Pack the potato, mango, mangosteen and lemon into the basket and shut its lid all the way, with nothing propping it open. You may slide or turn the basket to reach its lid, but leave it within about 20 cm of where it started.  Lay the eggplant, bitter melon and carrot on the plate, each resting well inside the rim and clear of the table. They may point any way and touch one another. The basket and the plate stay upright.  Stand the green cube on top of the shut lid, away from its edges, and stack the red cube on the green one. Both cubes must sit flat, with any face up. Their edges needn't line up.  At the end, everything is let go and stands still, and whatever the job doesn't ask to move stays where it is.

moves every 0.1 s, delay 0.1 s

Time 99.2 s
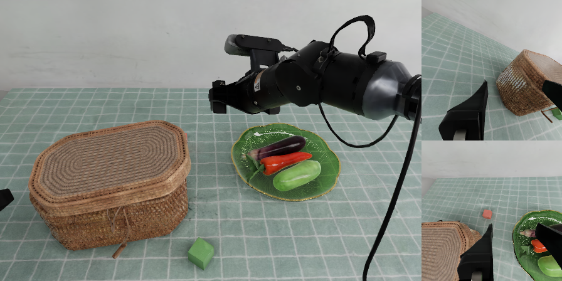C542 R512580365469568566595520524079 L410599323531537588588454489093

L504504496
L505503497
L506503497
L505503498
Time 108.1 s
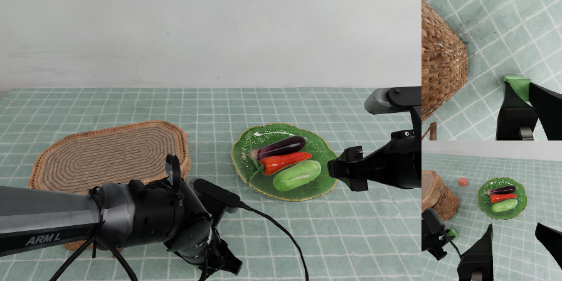C542 R555578323479574564597507523079 L500624310513596525586502449027

L502460500
L502458500
L503458500
L502461499
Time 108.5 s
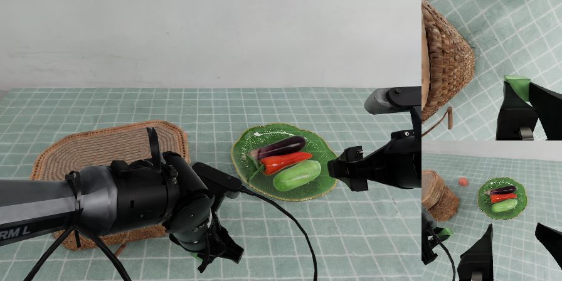C542 R555578323479574564597507523079 L499613311512596525586503449027

L502464498
L501475498
L502484498
L502491498
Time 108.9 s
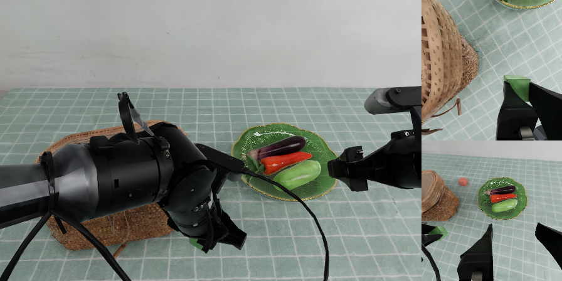C542 R555578323479574564597507523079 L499605311511596525586503449027

L503492498
L503492499
L503492499
L502493499
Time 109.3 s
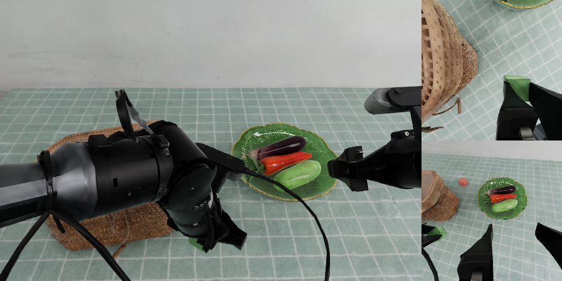C542 R555578323479574564597507523079 L499604311511596525586503449027

L501495499
L501498500
hold
hold
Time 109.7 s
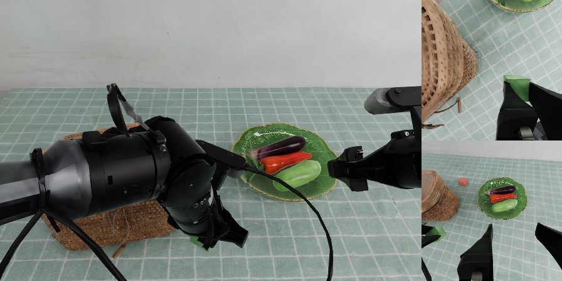C542 R555578323479574564597507523079 L500603311513596525586502449027

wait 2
L496489502500502500490
L493476504500503499490
L488466507500504499490
L484462509500504499490
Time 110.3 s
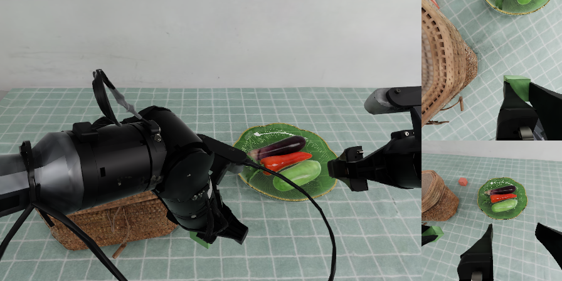C542 R555578323479574564597507523079 L499598311514596525584502446027

L480463511499504499490
L478465512499503499490
L474469514500500499490
L472472515501498499490
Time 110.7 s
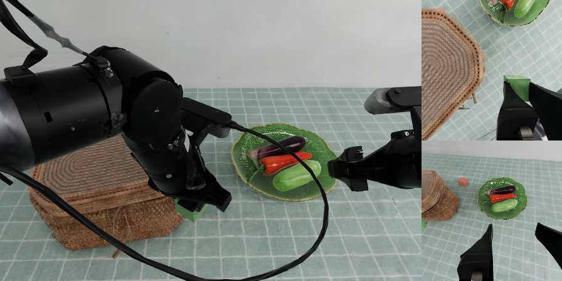C542 R555578323479574564597507523079 L495587314516596524582500443027

L468477518502496498490
L466481520502495498490
L465484521502495498490
L465485522502495498490
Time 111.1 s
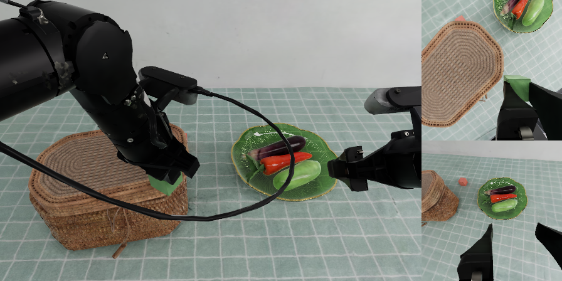C542 R555578323479574564597507523079 L484578321518595526584499446027

L465485521503495498490
L465485521504495498490
L465485521505495498490
L465485522505495498490
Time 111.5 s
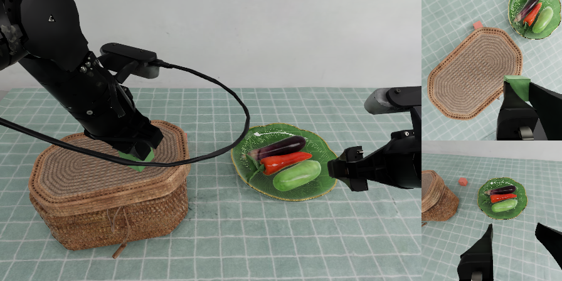C542 R555578323479574564597507523079 L474574327518594530587499450027

L465485522506495498490
L465485522506495498490
L466492521504497499490
L467498521502498500490
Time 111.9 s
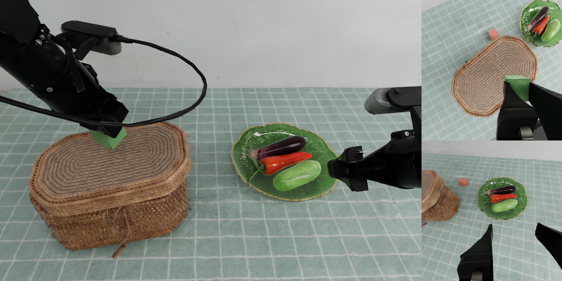C542 R555578323479574564597507523079 L463570334518592536589500455027

L478516515497501501490
L489530509493503502490
L496531504493503501490
L498531501493502500490
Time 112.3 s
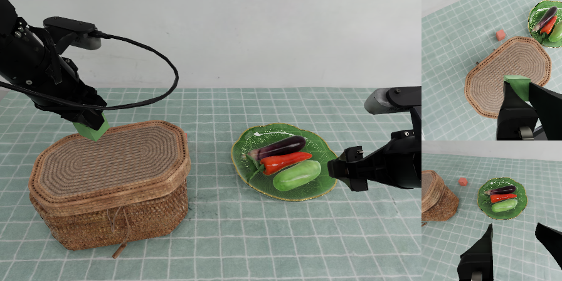C542 R555578323479574564597507523079 L455571339518592535589500454027

L499527502495500499490
L498525504496500499490
L498522504496499499490
L497519504497499499490
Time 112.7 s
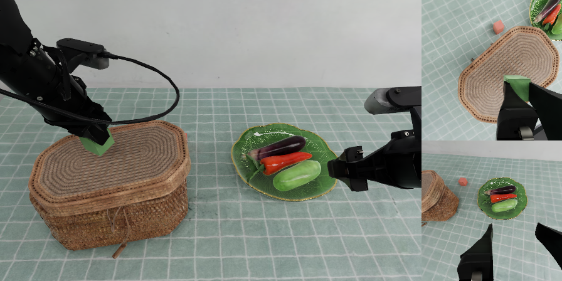C542 R555578323479574564597507523079 L455578338519594530588497452027

L497517503497499499490
L497517503
L498517503497499499490
L498517503
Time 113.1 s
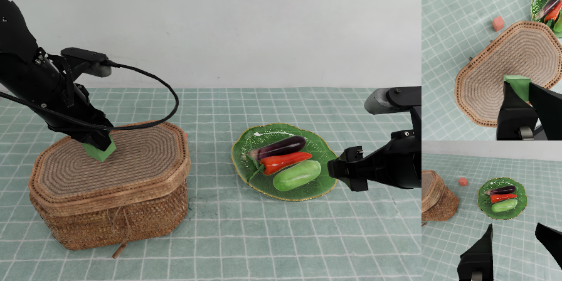C542 R555578323479574564597507523079 L455581338520594527587496452027

L497515503
L497511503
L497509503
L497508502
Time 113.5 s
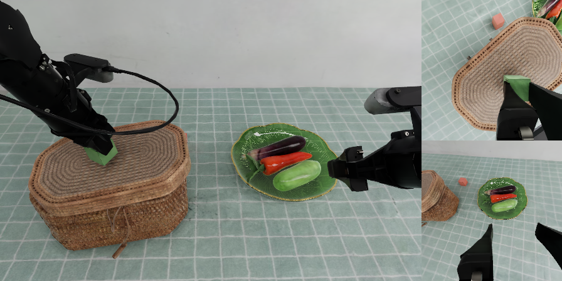C542 R555578323479574564597507523079 L455584338520594526587495451027

L497508502
L497508502
L498506502
L499504501499500500529
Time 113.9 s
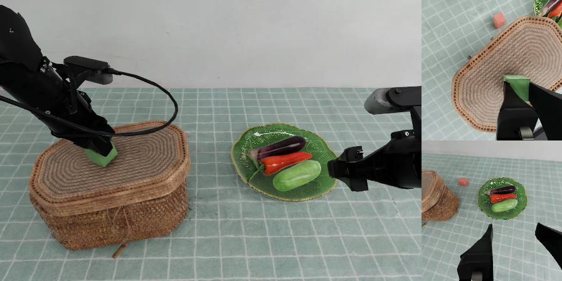C542 R555578323479574564597507523079 L455585339520594526588494452027

L499502501499500500529
L500500500500500500519
hold
hold
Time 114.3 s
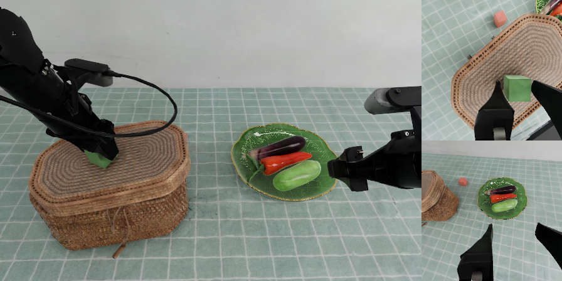C542 R555578323479574564597507523079 L455586339520595525588494452055

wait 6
L499487500503499501500
L499474500505499502500
L499463500508498502500
L499456499509497502500
L502459502509496500500
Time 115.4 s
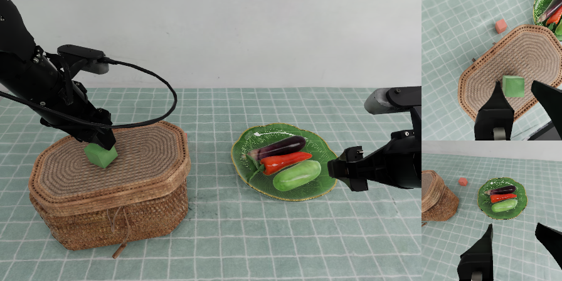C542 R555578323479574564597507523079 L454579340519593531589498454055

L504463505509494498500
L511480515505493498505
L516494523501492500505
L519506530499493501500
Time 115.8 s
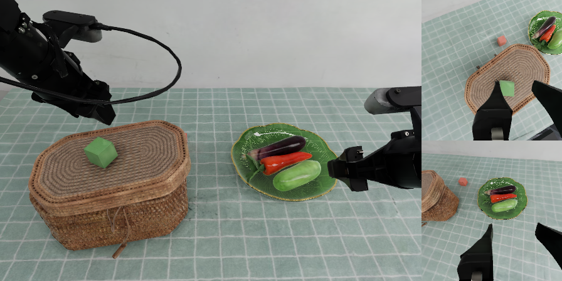C542 R555578323479574564597507523079 L457568343518589541591500460058

L519515532497493502500
L518517532497494502500
L519516532498494502500
L519515532498494501500
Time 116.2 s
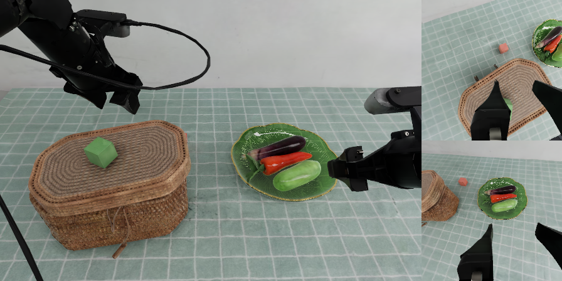C542 R555578323479574564597507523079 L463572353515590540594500466059

L519515531499494501500
L518516531500493501500
L519516530500493500500
L518517530501493500500
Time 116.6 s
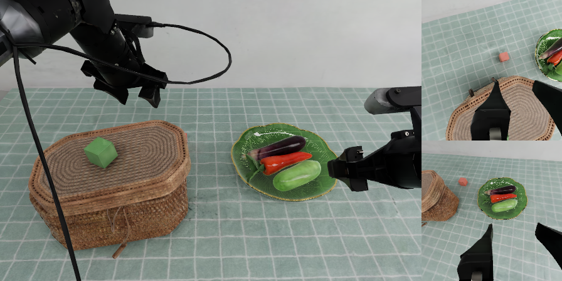C542 R555578323479574564597507523079 L470577364512590541596499473059

L518518530501493500500
L517523527501493500500
L516526526501493500500
L513531522499492501500
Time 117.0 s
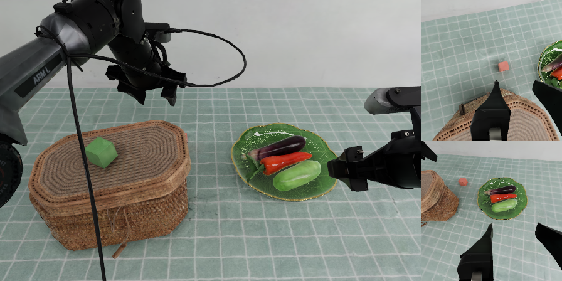C542 R555578323479574564597507523079 L476584373510590542598499480059

L512532521498491502500
L510534518496490502500
L508535513495490502500
L504526506496493502500
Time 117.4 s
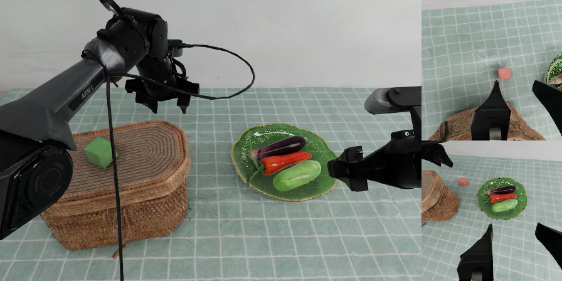C542 R555578323479574564597507523079 L480595380505591541599499490059

L502523503496494502500
L502520503497495502500
L502519503497495502500
L502517502498496502500
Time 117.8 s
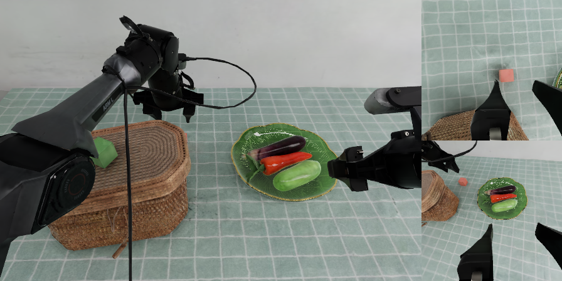C542 R555578323479574564597507523079 L481603382502593538600499496059

L502515501498496502500
L501512501498497502500
L501510502499497502500
L501509501498498502500
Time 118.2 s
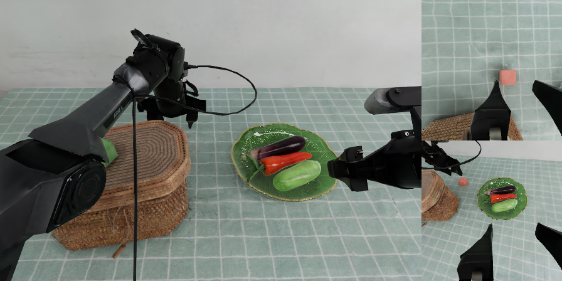C542 R555578323479574564597507523079 L482608383500593536600500500059

L501509500498498502500
L501509500498498502500
L500508500498498502500
L500505500499498502500
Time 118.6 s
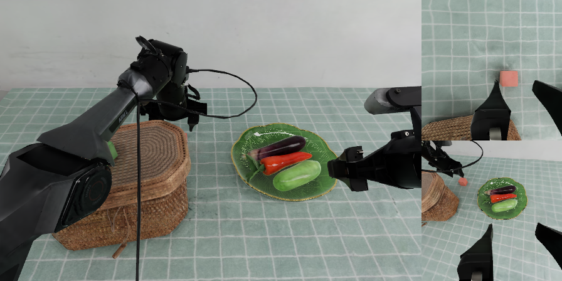C542 R555578323479574564597507523079 L482611383499594535600500502059

L500503499
hold
hold
hold
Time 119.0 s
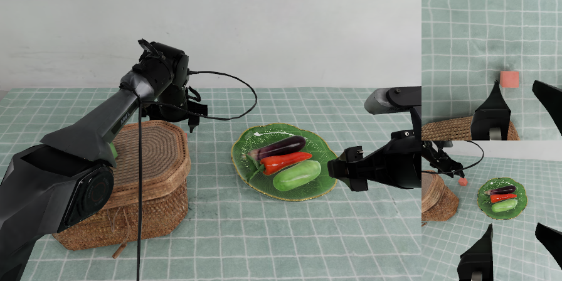C542 R555578323479574564597507523079 L482612384499594535600500503059

hold
hold
hold
hold
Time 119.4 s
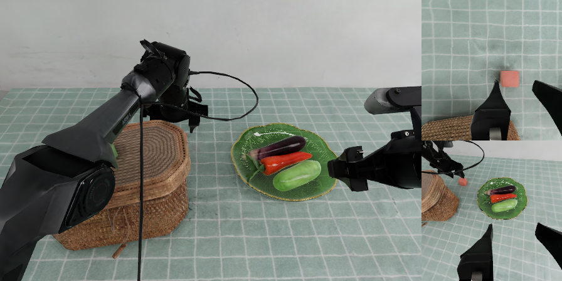C542 R555578323479574564597507523079 L482612383497594534600502503059

hold
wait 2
L501508502499502501500
L501517503498503501500
L501524505498503502500
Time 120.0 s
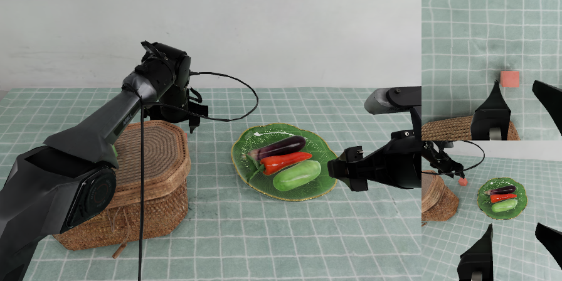C542 R555578323479574564597507523079 L482613384497594534600502503059

L500527505
L500523505
L500519506
L500510506
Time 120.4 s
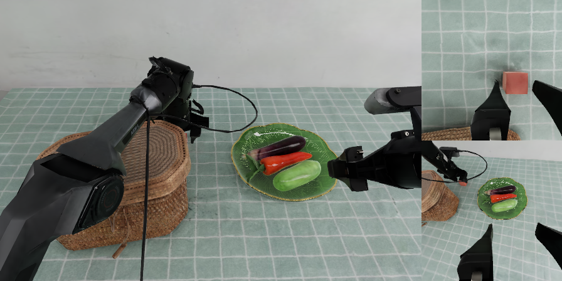C542 R555578323479574564597507523079 L482621384496595531600504502059

L500504506
L499500505
L499499504
L499499504502501499491
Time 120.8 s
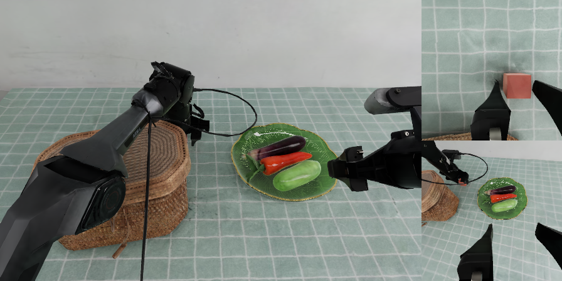C542 R555578323479574564597507523079 L483624384496595531600504501059

L499499504502501499491
L499499503501500499482
L499497502501500499482
L499496501501500499482
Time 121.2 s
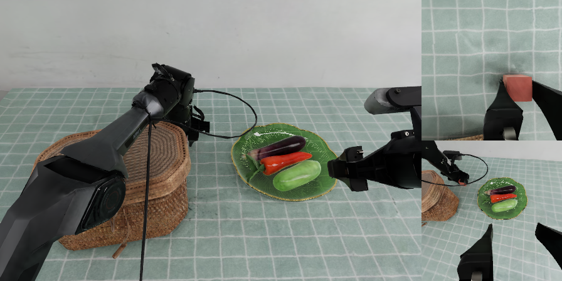C542 R555578323479574564597507523079 L483625385496595532600504501044

L499497501500500500482
L500498500500500500482
L500498499500500500482
L500503498499500500491
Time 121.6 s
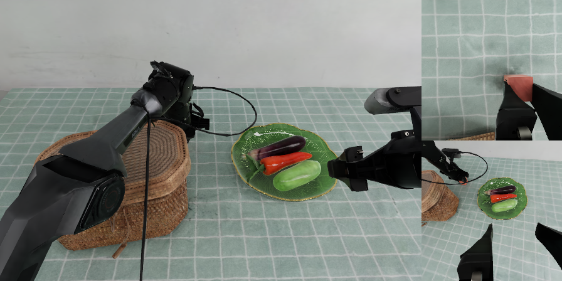C542 R555578323479574564597507523079 L483623386497594534600503500029

L500502498499500500491
L500489500502500500491
L500479500503500500490
L501469500505500500490
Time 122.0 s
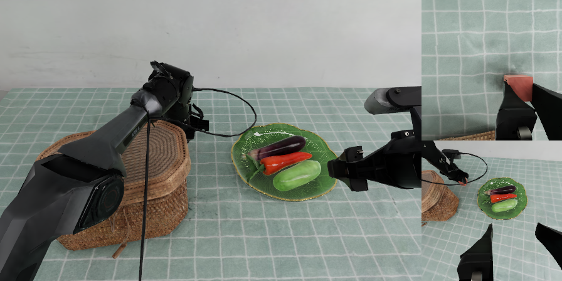C542 R555578323479574564597507523079 L483623385497594533600503500029

L500464501506500500490
L499463500505500500490
L499464498505500501490
L499468497504500501490
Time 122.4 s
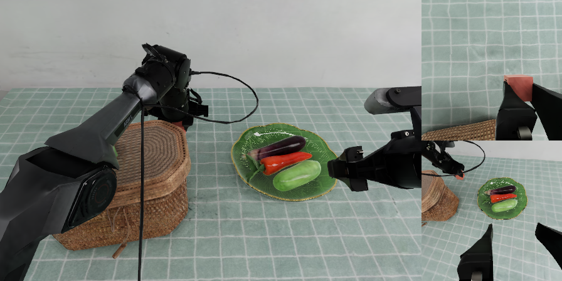C542 R555578323479574564597507523079 L482612386498592539600502501029

L500469498504500501490
L501480498
L502489498
L502495497
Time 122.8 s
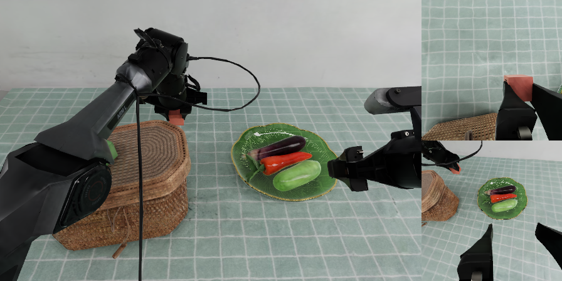C542 R555578323479574564597507523079 L482604386498591542600502501029

L502497498
L502497498
L501497499
L500498500
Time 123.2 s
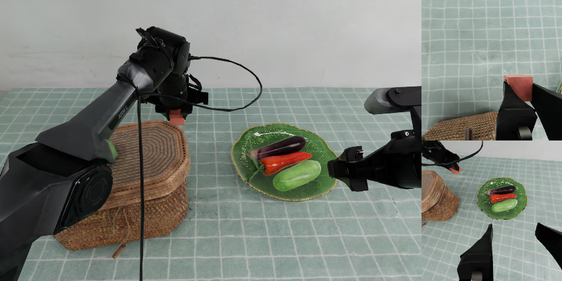C542 R555578323479574564597507523079 L482603386497591542600503501029

hold
hold
hold
L498488497501501500490
L495475493503503501490
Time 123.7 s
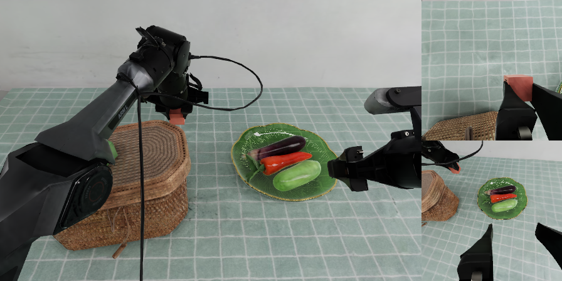C542 R555578323479574564597507523079 L482602386497590543600503501029

L492466488504505501490
L491463486505506501490
L490465485505507501490
L488468483504507500490
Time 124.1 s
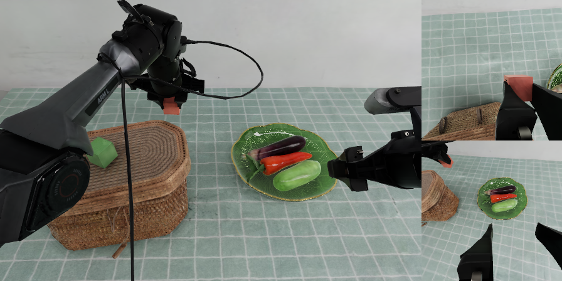C542 R555578323479574564597507523079 L480591381499589546600504496029

L485473480501506500490
L484476477499506499490
L482482473496505498490
L481486469495505498490
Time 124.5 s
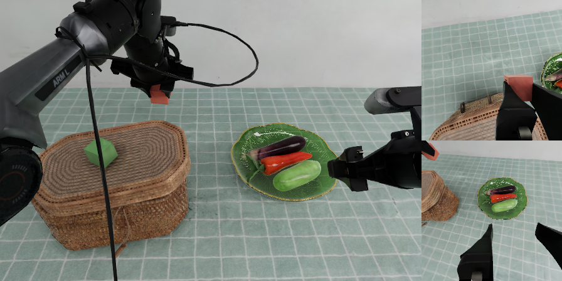C542 R555578323479574564597507523079 L476580375501588548599505490029

L480490466494505498490
L480492465494505499490
L480492465495505498490
L480492465496505497490
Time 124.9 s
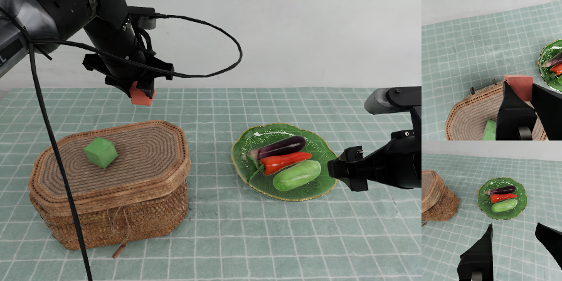C542 R555578323479574564597507523079 L469573363505590544598503483029

L480492465498505496490
L480491466499505496490
L481491467500505496490
L482490469501505495490
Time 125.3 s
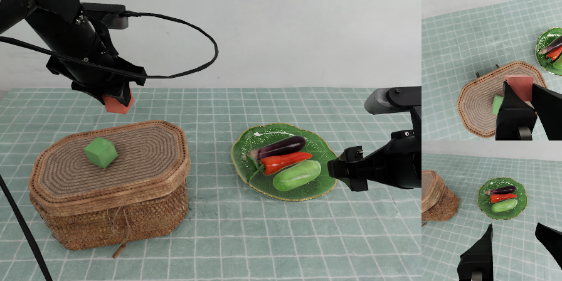C542 R555578323479574564597507523079 L462569352509590542598500478029

L483498470500505495490
L485505473499505496490
L490508482498503497490
L496515492497502498490
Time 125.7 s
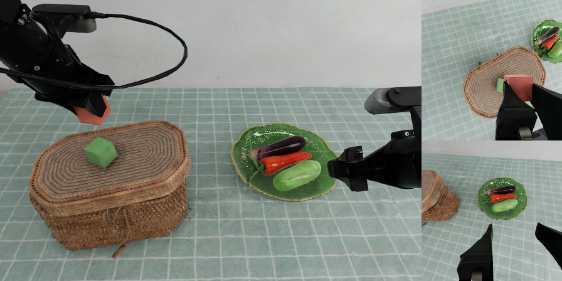C542 R555578323479574564597507523079 L456566341515590541596497473029

L499519499496500499490
L501522502496500499490
L501520503497500500490
L501520504497500500490
